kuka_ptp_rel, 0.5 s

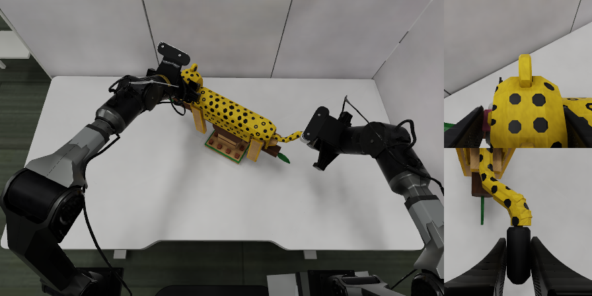R joints 4 82 -61 15 49 -66, 336 -237 215, 42 26 -87, 83 -49 26, 19. L joints -23 107 -89 -2 27 9, 496 93 231, 67 -32 -67, -48 -88 -6, 61. Camera 4 -2 856, 43 -1 -90, 2 -100 2

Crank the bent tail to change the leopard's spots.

R: PTP_REL {A1 0.23, A2 2.00, A3 7.42, A4 2.90, A5 -9.11, A6 -3.79}
R: GRIP(13.4)
L: GRIP(21.2)
